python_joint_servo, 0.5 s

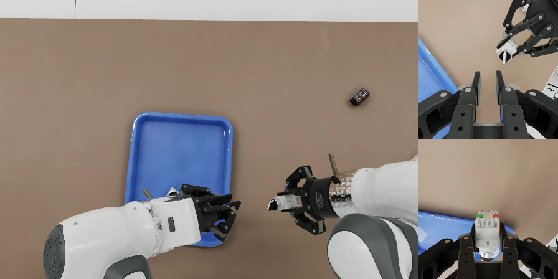R joints 11 -9 5 -137 34 126 76, 430 -173 138, -8 42 -90, -98 -19 0, 34. L joints -32 -7 -14 -132 -63 151 41, 430 -45 213, 16 -70 -69, -61 -63 49, 21. Camera 452 7 883, 16 -1 -99, 0 -100 1
right.servo_j([0.192, -0.165, 0.096, -2.393, 0.597, 2.194, 1.328])
right.gripper.move(0.034)
left.servo_j([-0.559, -0.129, -0.252, -2.297, -1.094, 2.641, 0.707])
left.gripper.move(0.021)

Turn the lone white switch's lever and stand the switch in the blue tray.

right.servo_j([0.197, -0.065, 0.061, -2.306, 0.800, 2.123, 1.168])
right.gripper.move(0.000)
left.servo_j([-0.579, -0.050, -0.254, -2.240, -1.212, 2.664, 0.848])
